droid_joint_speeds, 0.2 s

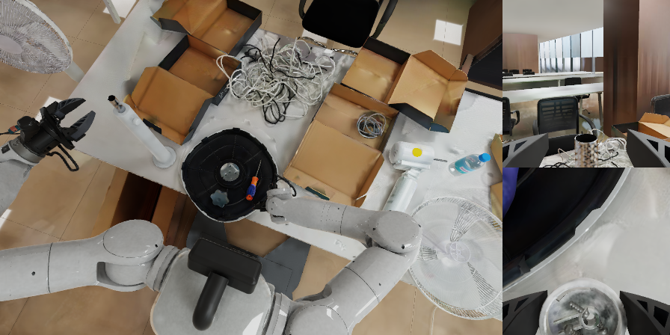R joints -3 -58 -33 -117 138 18 -55, 293 -50 84, 14 8 -99, 47 -88 -1, 47. L joints -134 -42 177 -94 -127 -33 -77, 280 521 505, 89 -46 7, -46 -89 0, 60. Camera 100 -35 1120, 29 12 -95, 37 -93 0

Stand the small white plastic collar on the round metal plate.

[-0.09, -0.49, 0.20, 0.43, 0.25, 0.02, -0.07, 0.97, 0.00, 0.00, 0.00, 0.00, 0.00, 0.00, 0.00, 0.33]
